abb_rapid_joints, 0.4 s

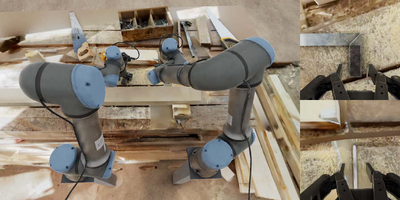R joints -59 -115 -112 -33 84 32, 587 -153 20, 21 0 -98, -2 -100 0, 47. L joints -97 -110 -119 -31 88 9, 520 116 23, 16 -6 -99, -30 -95 0, 58. Camera -159 -24 989, 48 -2 -88, -3 -100 1
T_ROB_R: MoveAbsJ [-58.6,-115.2,-112.1,-32.6,83.5,31.5], vmax, fine, tool0;
T_ROB_R: g_MoveTo 47.1;
T_ROB_L: MoveAbsJ [-97.4,-109.6,-119.3,-31.2,88.2,9.2], vmax, fine, tool0;
T_ROB_L: g_MoveTo 57.7;

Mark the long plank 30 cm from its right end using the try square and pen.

T_ROB_R: MoveAbsJ [-58.6,-110.2,-110.1,-39.2,83.7,31.5], vmax, fine, tool0;
T_ROB_R: g_MoveTo 70.5;
T_ROB_L: MoveAbsJ [-97.2,-104.0,-117.1,-38.8,87.8,9.3], vmax, fine, tool0;
T_ROB_L: g_MoveTo 73.4;
